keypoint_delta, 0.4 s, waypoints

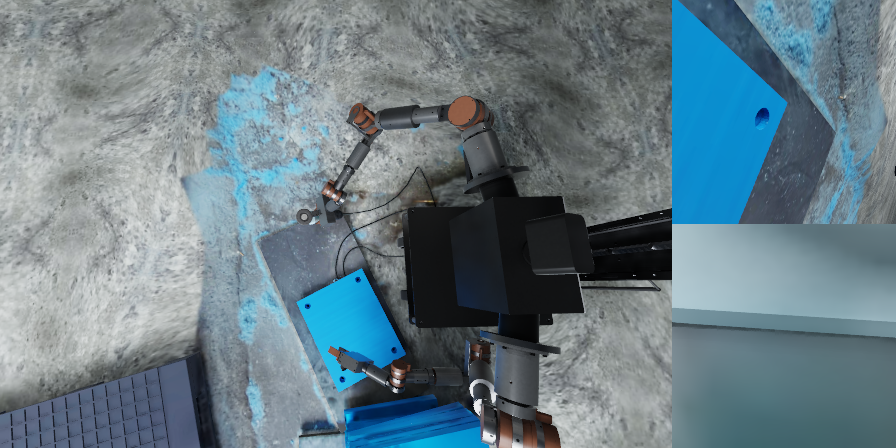R -88 1396 334, -42 91 -7, -20 -1 98, 57. L 7 1279 -278, -77 56 30, -52 -83 20, 67. Camera 1497, 0 98 21, 100 0 0

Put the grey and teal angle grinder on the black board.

R470512402509499515507500430 L500500500502504499498496501
